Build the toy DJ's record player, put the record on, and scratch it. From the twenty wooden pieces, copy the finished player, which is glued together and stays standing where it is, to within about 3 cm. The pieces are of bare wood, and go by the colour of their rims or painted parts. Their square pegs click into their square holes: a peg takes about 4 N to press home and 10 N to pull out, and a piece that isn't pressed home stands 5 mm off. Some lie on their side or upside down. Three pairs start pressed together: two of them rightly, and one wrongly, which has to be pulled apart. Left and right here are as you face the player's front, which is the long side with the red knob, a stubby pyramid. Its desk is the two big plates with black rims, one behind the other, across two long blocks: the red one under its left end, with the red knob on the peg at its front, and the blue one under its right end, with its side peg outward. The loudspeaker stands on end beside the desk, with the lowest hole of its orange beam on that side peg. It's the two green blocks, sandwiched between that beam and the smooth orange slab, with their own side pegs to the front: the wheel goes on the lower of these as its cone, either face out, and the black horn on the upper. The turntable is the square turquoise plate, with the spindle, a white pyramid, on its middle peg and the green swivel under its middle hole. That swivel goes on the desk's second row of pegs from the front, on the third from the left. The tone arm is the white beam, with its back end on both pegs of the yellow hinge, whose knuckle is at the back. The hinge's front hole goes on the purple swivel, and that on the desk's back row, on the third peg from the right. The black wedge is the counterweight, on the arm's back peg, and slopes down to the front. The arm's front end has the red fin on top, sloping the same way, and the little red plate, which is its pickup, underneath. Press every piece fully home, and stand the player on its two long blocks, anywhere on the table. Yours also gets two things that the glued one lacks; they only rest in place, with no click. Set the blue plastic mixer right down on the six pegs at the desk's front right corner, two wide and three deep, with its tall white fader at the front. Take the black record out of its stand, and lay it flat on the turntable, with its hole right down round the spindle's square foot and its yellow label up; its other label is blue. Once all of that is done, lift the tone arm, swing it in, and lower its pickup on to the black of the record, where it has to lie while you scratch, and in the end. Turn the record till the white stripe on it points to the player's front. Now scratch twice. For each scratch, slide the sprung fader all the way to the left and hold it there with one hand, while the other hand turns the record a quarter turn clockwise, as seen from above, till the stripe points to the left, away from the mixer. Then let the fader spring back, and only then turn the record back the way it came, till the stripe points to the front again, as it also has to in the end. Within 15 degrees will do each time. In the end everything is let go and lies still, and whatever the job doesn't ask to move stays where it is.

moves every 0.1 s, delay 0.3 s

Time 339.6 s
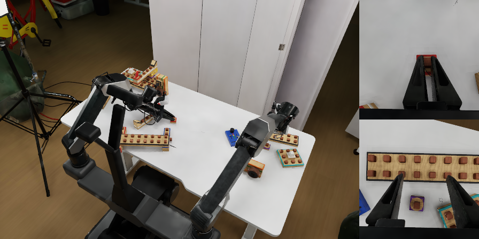C544 R612741486521576561595500469061 L492754518586550497496500400013

R499504499
hold
hold
hold
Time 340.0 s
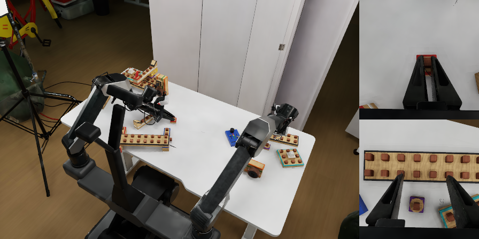C544 R612743485520576561595500469061 L492754518586550497496500400013

hold
R502510502 L500500500500500499524
R503520503 L500500500500500499524
R503528505 L498499501500500500518
R502530506 L498497501
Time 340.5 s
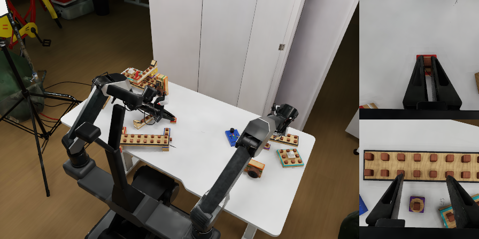C544 R612743486521576562595500468061 L492754518587550497496500400017

R501519505 L498496501
R499511503 L496491501
R500506502 L493486501
R500504503 L494485502
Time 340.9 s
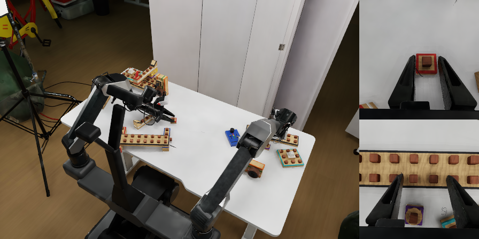C544 R614752487520576561595500468061 L492754518586550497496500400035

R499503502 L495488501
R499502502 L495490500
L495491500
L496490501
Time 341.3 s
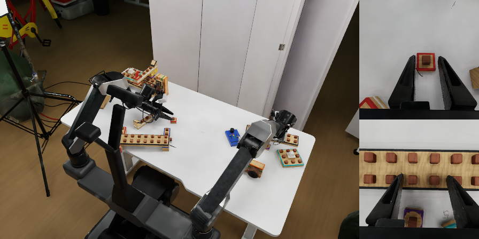C544 R614754488520576561595500468061 L490750518586550497497499400035

L496491501
L495491501
L496493501
L498495501
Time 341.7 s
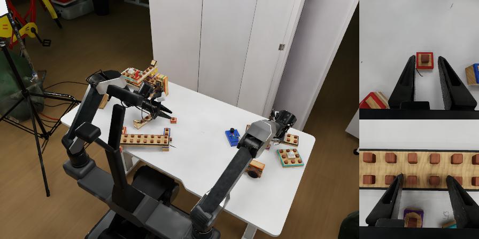C544 R614754488521576561595500468061 L488748518586550497497499400035

L499498500
L500498501
L500498501
L500498501
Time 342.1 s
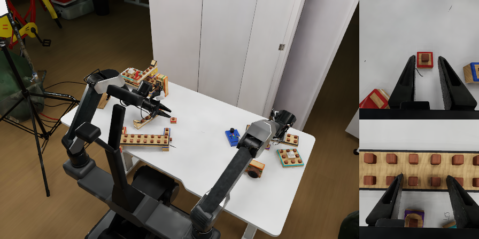C544 R614754488521576561595500468061 L487746518586550497497500400035

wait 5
R500500500500500501460
R500500500500500501460
R501500500500500500460
R501500499500500500460
R500500499500500500460
R500501500500500500460
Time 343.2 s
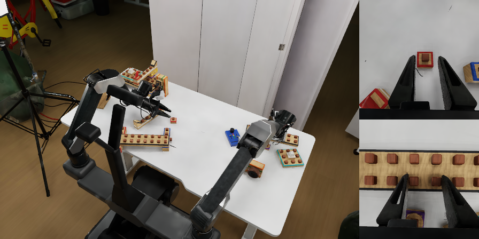C544 R614754488520577561595501468045 L487746518586550497497500400035

hold
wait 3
R500491500 L492496500497495505523
R500481500 L484493501495491508523
R489475502 L479488501494488509512
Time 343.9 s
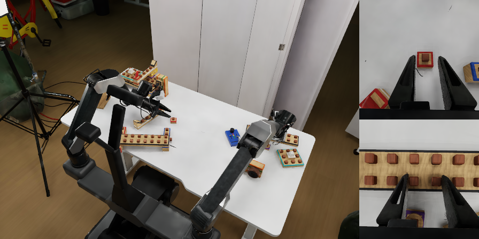C544 R614754488520577561595501468045 L487746518586550497497500400035

R480472505501499499490 L477488502494487510500
R470470507501498499490 L478491504493487511500
R466472507500498500490 L480492507494486511500
R464477504 L484492511495486511500
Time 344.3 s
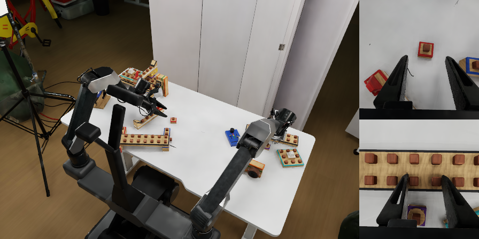C544 R610750488519578559595501467045 L479743519579561505512492401057

R464479503500498500490 L486491511495487511500
R464480501 L486491513495486511500
R464480499501498499490 L485490513496486511500
R463481498501497499490 L485489513496486511500
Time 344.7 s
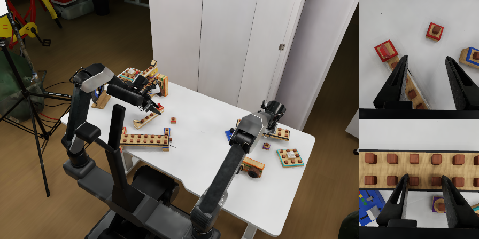C544 R597743489517579558595502469045 L471741522565575513533487407057

R463482499 L484488513496486511500
R463483499500498500490 L486489514497487511500
R463484498 L488490514498488510500
R463485498500497499490 L493494513498490509500
